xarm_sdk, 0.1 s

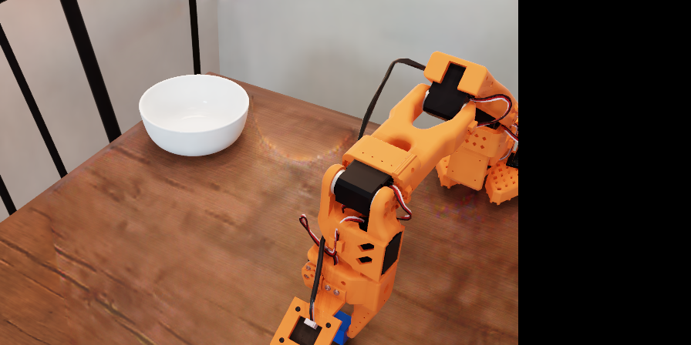R 49 264 18, 1 -2 -100, -100 9 -1, 18. Camera -97 634 485, 41 -68 -61, -86 -52 0
arm.set_servo_cartesian([48.8, 263.7, 18.1, -179.2, -1.1, -95.3])
arm.set_gripper_position(132)

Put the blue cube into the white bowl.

arm.set_servo_cartesian([54.0, 261.6, 45.9, -179.3, -1.0, -96.8])
arm.set_gripper_position(0)
